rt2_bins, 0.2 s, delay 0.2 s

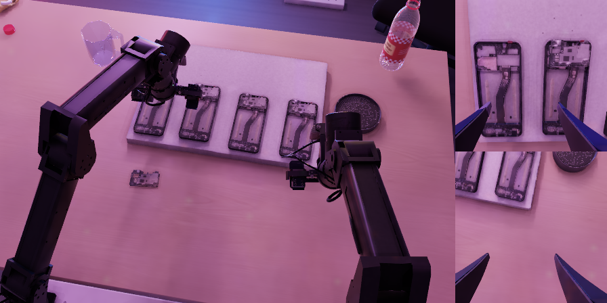R 328 -242 129, 39 8 -92, 18 -98 -1, 86. L 515 135 66, 32 0 -95, 0 -100 0, 87. Camera -227 -137 1066, 53 9 -84, 17 -99 0

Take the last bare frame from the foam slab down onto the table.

0 128 128 128 128 128 128 1 129 136 128 127 130 128 1
